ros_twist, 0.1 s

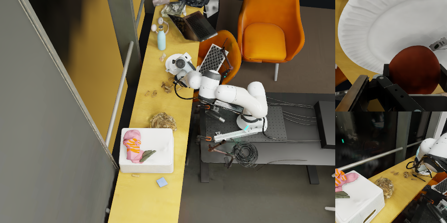R 509 -534 36, 0 -62 -78, 100 1 0, 65. Camera 509 979 2082, 3 -45 -89, -100 -7 -1

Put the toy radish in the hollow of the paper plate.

twist: {linear: {x: -0.004, y: -0.004, z: 0.006}, angular: {x: 0.00, y: 0.00, z: 0.00}}
gripper: {position: 0.026}
